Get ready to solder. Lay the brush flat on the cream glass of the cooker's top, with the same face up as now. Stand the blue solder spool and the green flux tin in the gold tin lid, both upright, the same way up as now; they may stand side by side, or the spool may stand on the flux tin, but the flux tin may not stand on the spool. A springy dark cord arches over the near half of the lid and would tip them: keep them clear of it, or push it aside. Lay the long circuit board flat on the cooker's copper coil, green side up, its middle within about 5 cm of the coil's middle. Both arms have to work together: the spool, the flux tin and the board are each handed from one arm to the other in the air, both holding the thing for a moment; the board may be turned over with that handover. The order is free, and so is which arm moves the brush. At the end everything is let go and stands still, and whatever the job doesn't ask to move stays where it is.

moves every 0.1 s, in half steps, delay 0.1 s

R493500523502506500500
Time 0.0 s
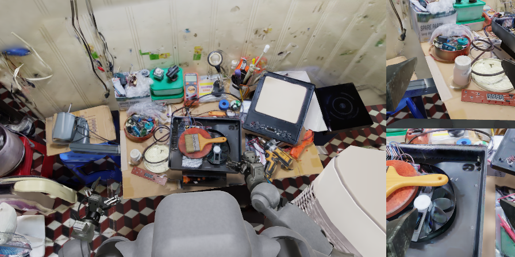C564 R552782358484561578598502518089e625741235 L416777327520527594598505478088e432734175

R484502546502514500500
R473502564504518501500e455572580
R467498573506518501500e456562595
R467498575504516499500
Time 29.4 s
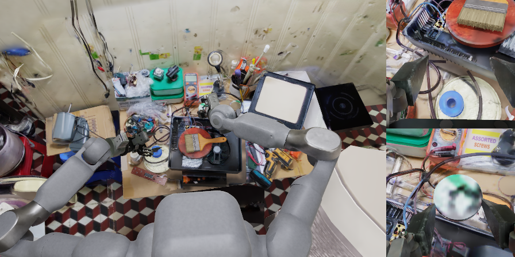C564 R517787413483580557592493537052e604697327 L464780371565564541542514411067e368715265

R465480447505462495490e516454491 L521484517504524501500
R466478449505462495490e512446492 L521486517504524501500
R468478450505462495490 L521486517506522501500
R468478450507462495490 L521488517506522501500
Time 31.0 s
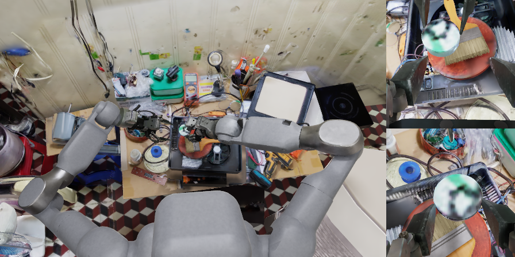C564 R496777382450579536533478592052e606672324 L479772377576564507488524404067e381722293

R487492487502490498490e485472503 L507496506500506500500
R490492488502490498490 L507496506500506500500
R490494488502490498490 L505498505500506500500
R490494488502490500490 L505496505502506500500
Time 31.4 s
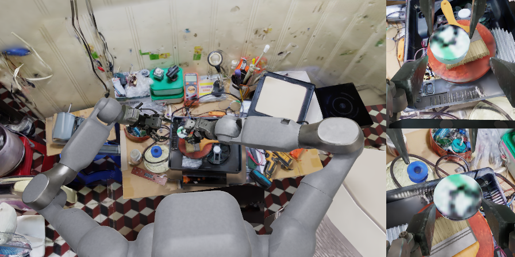C564 R494776379449579534526477594052e604669324 L481771377576564503483524404067e383722296

R492494490500492500490 L505498505e502486511
R497496495e492484500 L503498503e498486508
R498496502e492486500
R500496502
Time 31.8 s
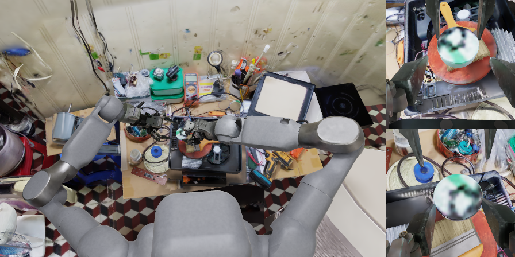C564 R493775377447579531523478595052e603668324 L481771378576565502481525405067e384720298

R497496503
R497496503
R498496502
hold
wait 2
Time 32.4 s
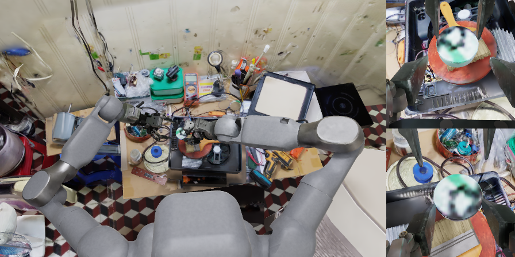C564 R493775378448579532522477595052e603667324 L481771378576565502481525405067e384720298

hold
L510508502
L518514504
L516516500
L513516499
L511514498
